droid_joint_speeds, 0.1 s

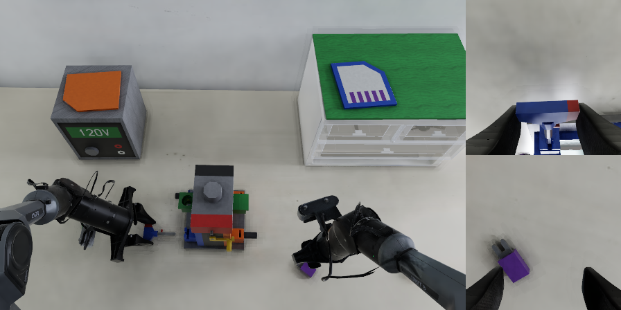R joints 25 89 -40 -1 39 7, 233 -190 66, 10 3 -99, 31 -95 1, 60. L joints 5 109 -48 -48 51 -46, 281 201 40, -1 -57 -82, 100 -1 -1, 43. Camera 4 4 865, 51 0 -86, 1 -100 0

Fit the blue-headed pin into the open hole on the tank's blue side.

[0.00, 0.00, 0.00, 0.00, 0.00, 0.00, 0.39, -0.10, 0.00, 0.01, -0.06, -0.05, -0.04, 1.00]
